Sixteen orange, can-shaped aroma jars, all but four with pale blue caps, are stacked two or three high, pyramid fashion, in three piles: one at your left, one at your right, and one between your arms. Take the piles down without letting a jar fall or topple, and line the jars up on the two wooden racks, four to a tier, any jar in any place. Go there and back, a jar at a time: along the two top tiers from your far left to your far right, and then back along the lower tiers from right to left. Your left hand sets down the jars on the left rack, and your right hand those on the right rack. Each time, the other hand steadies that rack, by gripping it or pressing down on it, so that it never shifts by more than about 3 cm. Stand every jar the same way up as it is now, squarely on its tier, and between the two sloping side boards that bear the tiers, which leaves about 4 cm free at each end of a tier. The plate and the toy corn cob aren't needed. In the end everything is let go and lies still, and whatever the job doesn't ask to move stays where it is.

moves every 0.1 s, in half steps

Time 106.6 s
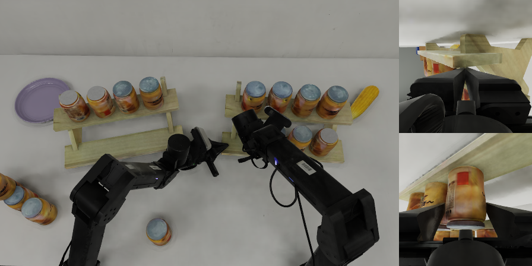C562 R554699352547573550426501568067 L518710350588525541458499591000

R500500500500500500510 L494524494494500506500
R494490506 L495524496493500507500
R494490506 L494524494493500507500
R494492506 L494524494494500506500
R492472498 L494524494494498506500
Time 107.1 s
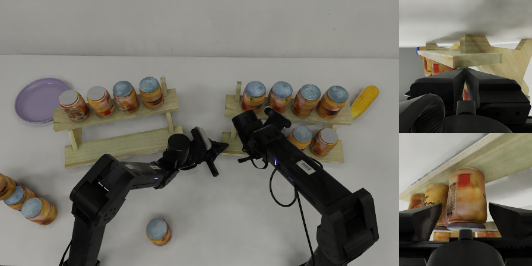C562 R554699352547573550426501568077 L518710350588526541458499591000

R489454490 L496524493494498506500
R483440477 L495524496494498506500
R480436468 L495524496494500506500
R456458445497482495500 L494524494494500506500
R435478428495464496500 L494524494494500506500
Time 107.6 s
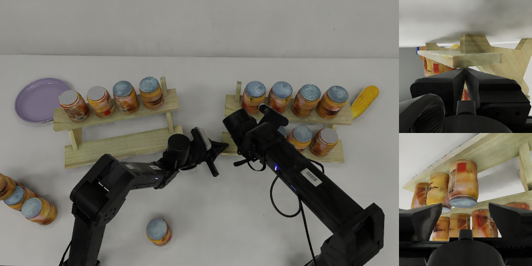C562 R548687346544573552424500565077 L518710350587526541458499591000

R423498423492450495505 L495524496494500506500
R421508427493442497505 L494524494494500506500
R425512434493440497500 L496524493494500506500
R426510440496438498500 L496524493494498506500
R430510445496438498500 L495524496494498506500
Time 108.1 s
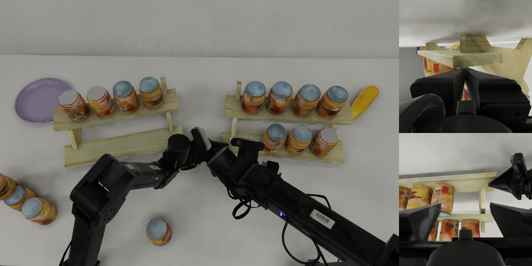C562 R528689327516575564402505519081 L518710350587525541458499591000

R431508447494436499500 L495524496493498507500
R432506449496436500505 L494524494493500507500
R433508448496436500505 L494524494494500506500
R433508448494436499500 L494524494494500506500
R432506446496436498500 L494524494494500506500
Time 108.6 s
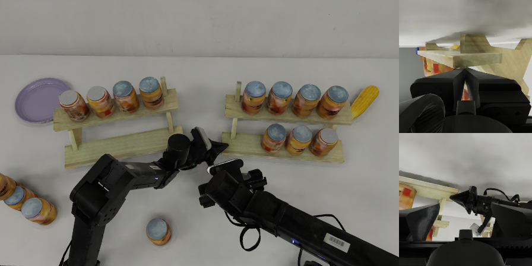C562 R513691313484578560405505468085 L518710350587526541458499591000

R431506444497434499500 L496524493494500506500
R431506444496434500500 L496524493494500506500
R429506441496434500500 L496524493494500506500
R427506437496434500500 L494524494494500506500
R423508431496436500500 L494524494494500506500
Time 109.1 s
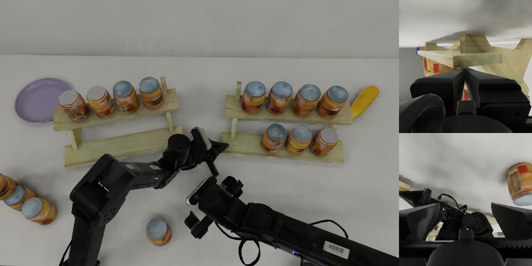C562 R497693299458581541434503425085 L518710350587526541458499591000

R418508427496436500500 L496524493494500506500
R414506424497440502500 L496524493494500506500
R414506424497444502500 L494524494494500506500
R430504438497462502500 L494524494494500506500
R446504452498478504500 L496524493494500506500
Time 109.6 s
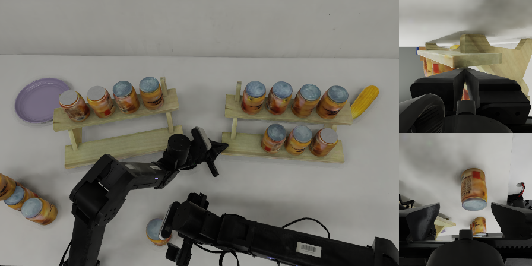C562 R480696283446582519468501405085 L518710350587526541458499591000

R469500474499490503500 L496524493494500506500
R486498490 L494524494494500506500
R493496497 L495524496494500506500
R496498498 L494524494494500506500
R496498498 L496524493494500506500
R496498498 L496524493494500506500
R496498498 L494524494494498506500
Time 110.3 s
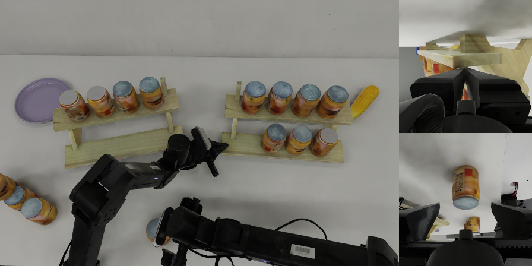C562 R477696280445582518471501404085 L518710350587526541458499591000

L495524496494498506500
L495524496494500506500
L494524494494500506500
L494524494494500506500
L494524494494498506500
L494524494494500506500
R489516505 L495524496494500506500
R478530507 L496524493493500507500
R467546512 L496524493493500507500
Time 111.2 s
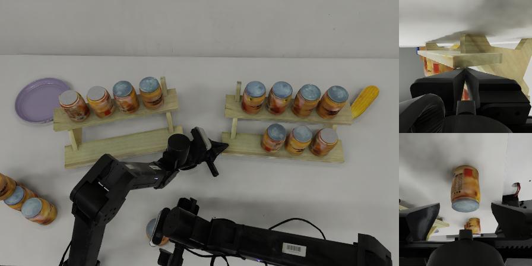C562 R475699281445582518471501404085 L518710350588526541458499591000

R460554516 L494526494494498506500
R464550514 L494524494494498506500
R469540510 L495524496494500506500
R477526508 L495524496493500507500
R483518506 L494524494494500506500
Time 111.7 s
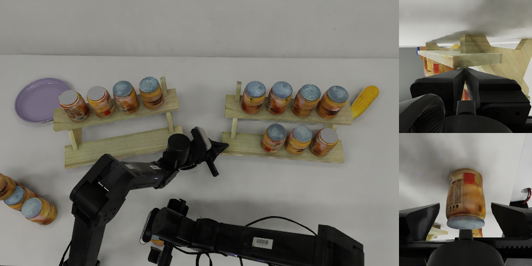C562 R467710283445582518470501405085 L518710350588526541458499591000

R490508504501498502460 L494524494494498506500
R497502502501498502460 L495524496494498506500
R501500502500500500473 L495524496494498506500
R501502502500500500480 L494524494494498506500
R501502502500500500480 L494524494494498506500
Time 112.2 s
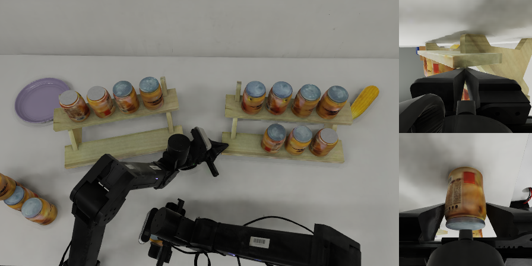C562 R466711284445581518470501404065 L518710350587525541457499591000

R501500502500500500480 L495524496494500506500
R507484500 L495524496493500507500
R512468497 L494524494493500507500
R525434498500510500490 L494524494494498506500
R530404502502520503490 L494524494494498506500
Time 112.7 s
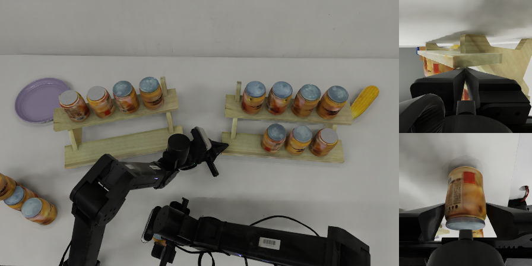C562 R469707283447583517469500405065 L518710350587526541458499591000

R545402511502532503490 L495524496494498506500
R557414516501540502490 L495524496494500506500
R574432527500550500490 L495524496494500506500
R583440537503554501490 L494524494494500506500
R592456548503560501490 L494524494494498506500
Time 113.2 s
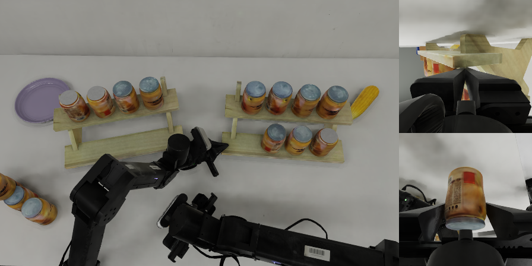C562 R485687288456582535438500422065 L518710350588526541458499591000

R597468555503564501490 L495524496494498506500
R594480559503568501490 L495524496494498506500
R591486561503568501490 L495524496494500506500
R586488564504568502490 L495524496494500506500
R582486569506566501490 L494524494494498506500
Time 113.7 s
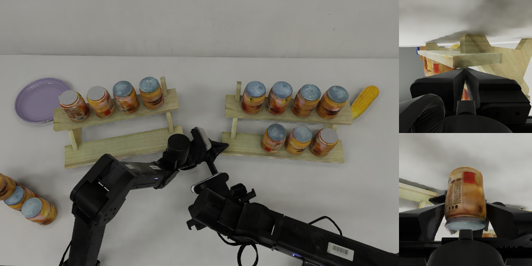C562 R506685301480583552407500463065 L518710350588525541458499591000

R576484575506566501490 L494524494494498506500
R572486580507566500490 L495524496493498507500
R567488583506566498490 L495524496493500507500
R565488587505566497490 L494526494493500507500
R560488594507566496490 L494524494494498506500
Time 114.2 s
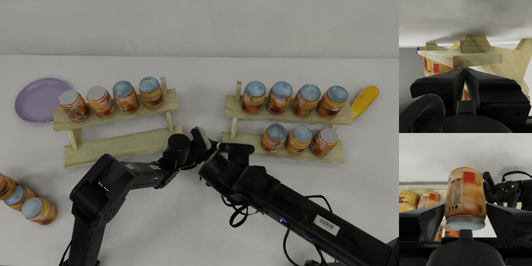C562 R520684321508583555401500514065 L518710350587526541458499591000

R560488597507566496490 L494524494494498506500
R556494602507564496490 L495524496494498506500
R557498604506562494490 L495524496494500506500
R551512595506552494490 L495524496494500506500
R547524581505542492490 L494524494494500506500
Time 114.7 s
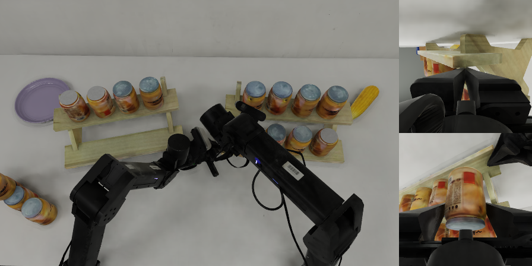C562 R530687345532583545418500558065 L518710350588526541458499591000

R538536559503530493490 L494524494494498506500
R530546543503522493490 L494524494494498506500
R519542526505512492490 L495524496494498506500
R512538516506506494490 L495524496493500507500
R510522508506502494490 L494524494493500507500
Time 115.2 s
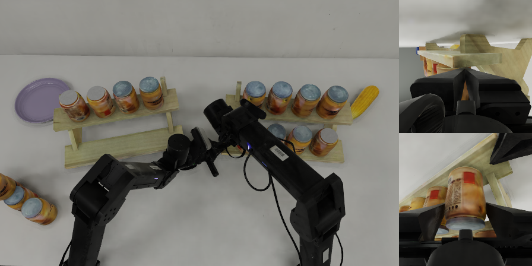C562 R534699352537584540426501567065 L518710350587526541458499591000

R510512508506502494490 L494524494494500506500
R509502506505502492490 L494524494494498506500
R508500502 L494524494494498506500
R507500500 L495524496494498506500
R507500500 L495524496494500506500
R507500500 L495524496494500506500
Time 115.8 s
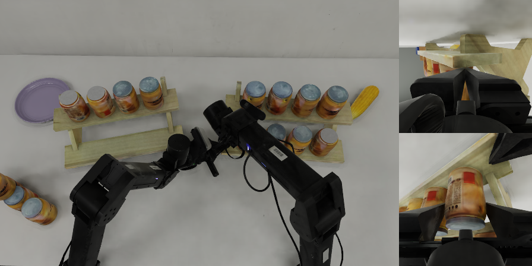C562 R534700353538582542426500567065 L518710350587526541458499591000

R507500500 L494524494494500506500
R508500497 L494524494494498506500
R506500498 L494524494494498506500
R506500498 L495524496494498506500
R505500497 L495524496494500506500
R503500498 L495524496493500507500
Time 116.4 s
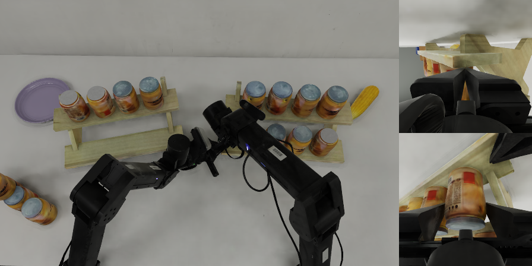C562 R534700353540581542426501568065 L518710350588525541458499591000

R503500498 L494524494493500507500
L494524494494498506500
L495524496494498506500
L495524496494498506500
L494524494494498506500
L495524496494498506500
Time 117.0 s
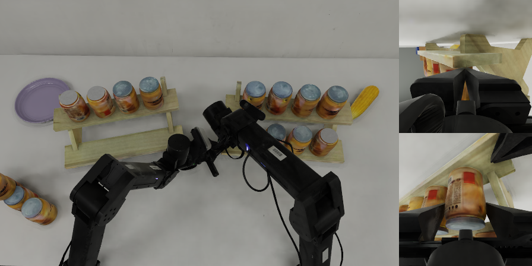C562 R535700353540581542426501568065 L518710350587526541457499591000

R502500499498498501514 L495524496494500506500
R500500500498498501514 L495524496494500506500
R498500501501500502510 L494524494494500506500
R490498504 L494524494494498506500
R492498503 L495524496494498506500
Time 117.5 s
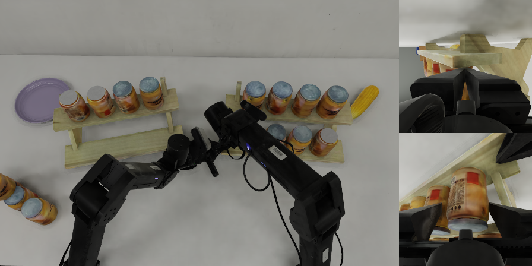C562 R536700353542581541426503568077 L518710350588525541458499591000

R495496503 L495524496494498506500
R497498502 L494524494493500507500
L495524496493500507500
L494524494494500506500
L494524494494498506500
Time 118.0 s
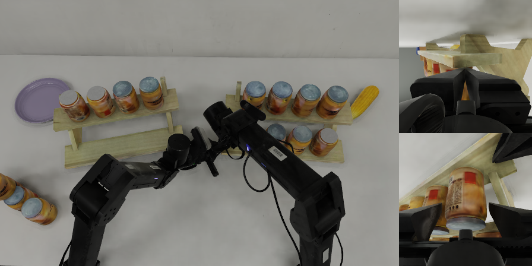C562 R535700353541581542426502568077 L518710350588526541458499591000

L495524496494498506500
L495524496494498506500
L493492478494498506500
L491460463494498506500
R495476496 L477448456495498503514
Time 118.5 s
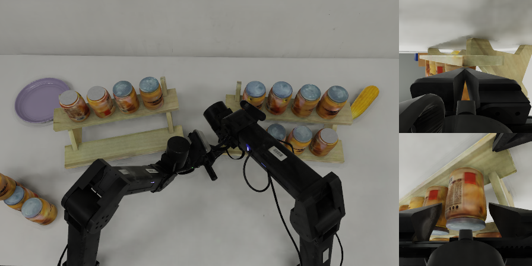C562 R535699353540581542426501568077 L515710345585534541456502590002

R492454491 L463436460500496496507
R487442480 L425430472505482492513
R483440470 L395432477502470492510
R468468454504482502482 L380434479500462493519
R456500442510466505482 L378436480499458491514
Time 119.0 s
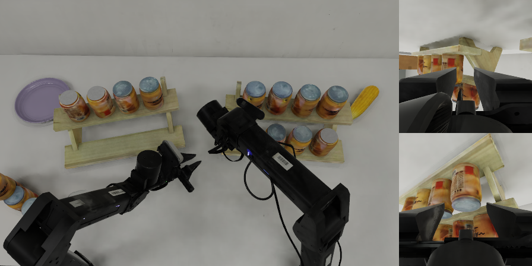C562 R531689348537581545424499565069 L495704336575539553441506580023

R440518455519452511474 L378438480497452492520
R437524469525446517483 L376440480494448494514
R436522486528442518477 L373442479492446495519
R432516501528440518485 L371446476492442495514
R428512510528440518479 L371450476491440496520
